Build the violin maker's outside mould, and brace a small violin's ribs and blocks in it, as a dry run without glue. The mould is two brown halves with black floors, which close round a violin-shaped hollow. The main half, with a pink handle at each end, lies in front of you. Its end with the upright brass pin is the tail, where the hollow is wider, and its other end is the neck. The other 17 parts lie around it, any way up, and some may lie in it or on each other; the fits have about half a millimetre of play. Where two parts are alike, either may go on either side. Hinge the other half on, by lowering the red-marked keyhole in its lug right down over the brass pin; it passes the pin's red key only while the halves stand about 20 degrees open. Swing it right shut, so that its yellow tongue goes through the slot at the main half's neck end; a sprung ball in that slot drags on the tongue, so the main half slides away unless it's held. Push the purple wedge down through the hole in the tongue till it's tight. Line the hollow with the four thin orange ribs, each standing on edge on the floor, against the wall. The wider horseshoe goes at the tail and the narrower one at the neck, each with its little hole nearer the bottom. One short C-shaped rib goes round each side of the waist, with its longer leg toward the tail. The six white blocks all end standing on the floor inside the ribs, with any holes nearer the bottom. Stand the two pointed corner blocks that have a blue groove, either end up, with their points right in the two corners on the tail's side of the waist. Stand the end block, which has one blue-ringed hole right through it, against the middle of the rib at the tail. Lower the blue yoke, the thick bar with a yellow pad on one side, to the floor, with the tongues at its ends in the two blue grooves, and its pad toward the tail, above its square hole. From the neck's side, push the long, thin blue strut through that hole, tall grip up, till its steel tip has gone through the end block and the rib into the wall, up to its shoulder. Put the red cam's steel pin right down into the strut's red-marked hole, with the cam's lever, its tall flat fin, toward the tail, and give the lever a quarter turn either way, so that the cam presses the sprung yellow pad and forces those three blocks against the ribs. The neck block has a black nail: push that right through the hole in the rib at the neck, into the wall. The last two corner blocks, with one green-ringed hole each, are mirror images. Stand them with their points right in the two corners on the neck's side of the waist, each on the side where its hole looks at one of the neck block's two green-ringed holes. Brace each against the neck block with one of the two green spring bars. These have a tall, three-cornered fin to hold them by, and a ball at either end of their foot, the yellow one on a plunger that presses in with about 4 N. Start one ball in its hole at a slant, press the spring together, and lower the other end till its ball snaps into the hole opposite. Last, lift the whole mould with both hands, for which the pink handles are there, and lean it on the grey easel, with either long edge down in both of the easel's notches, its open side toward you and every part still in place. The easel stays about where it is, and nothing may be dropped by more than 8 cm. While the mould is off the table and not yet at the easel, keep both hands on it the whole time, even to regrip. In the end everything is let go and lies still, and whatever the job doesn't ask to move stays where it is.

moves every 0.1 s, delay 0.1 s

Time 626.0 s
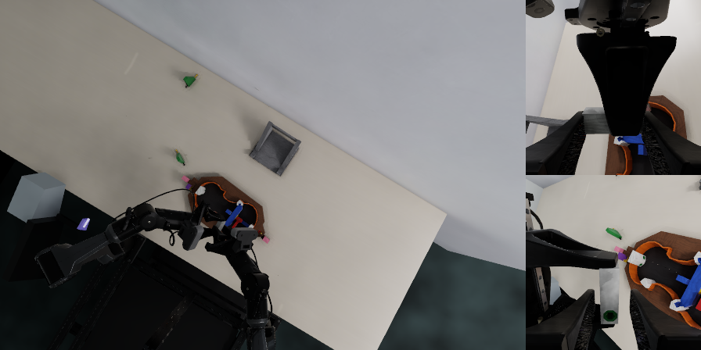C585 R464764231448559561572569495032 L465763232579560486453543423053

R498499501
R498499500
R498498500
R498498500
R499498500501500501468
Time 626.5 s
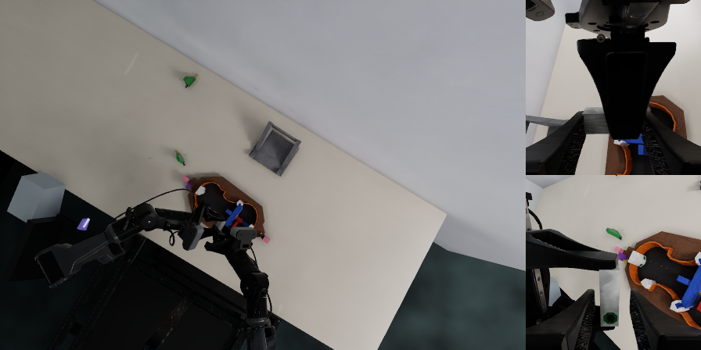C585 R464764232448559561572569495032 L465763232579560486453543423053

R499498500501500501468
R499498500501500501482
R499499499501500500486
R499499499501500500486
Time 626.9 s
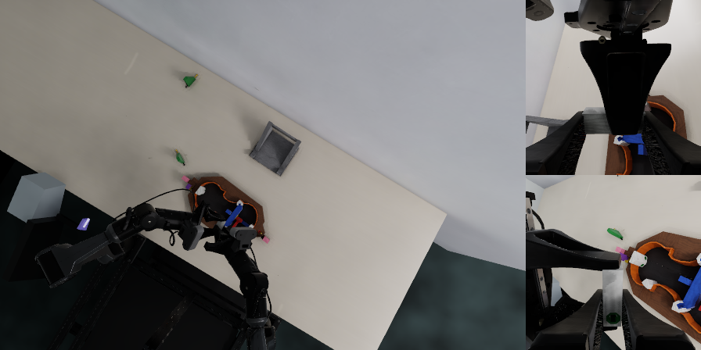C585 R464764232447558562572569496015 L465763232579560486453544423053

R499499499501500500486
hold
hold
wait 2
L500500500499500500515
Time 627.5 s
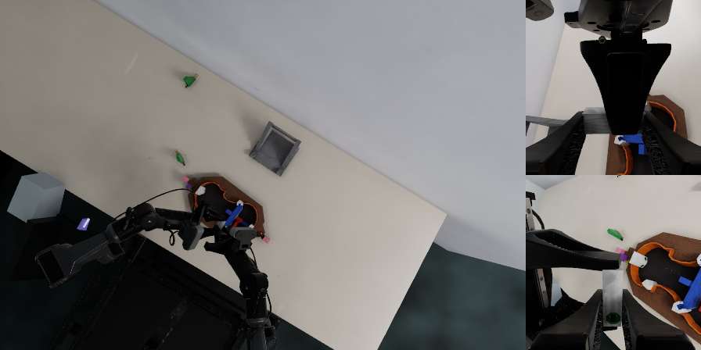C585 R464764232447558562572569496015 L465763233579560486453544423053

L500500499499500500515
L500499500499500500513
R500498500
R500497500
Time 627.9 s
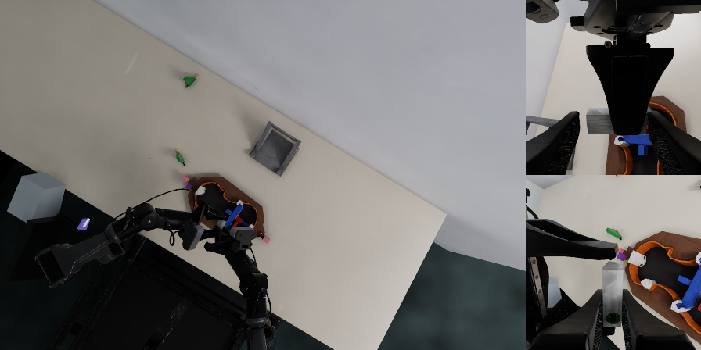C585 R464765232448559562572569496015 L465763233579559486453544423066

R500497500 L499501499
R499497500 L499502498
R499497500 L496499499
R500497500 L493497500
R500497500 L488493501
R500497500 L483491501
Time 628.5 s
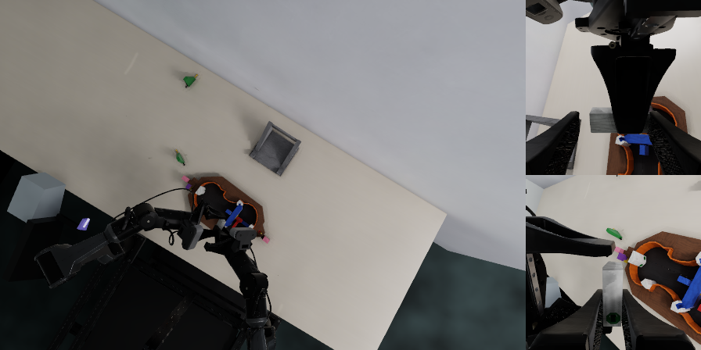C585 R464765232448558562572569496015 L464762233580559486454544423066

R499497500 L479489502
R499497500 L477488502
R503493498501497496490 L476487504501500501500
R506488495503494492490 L477485505502499500500
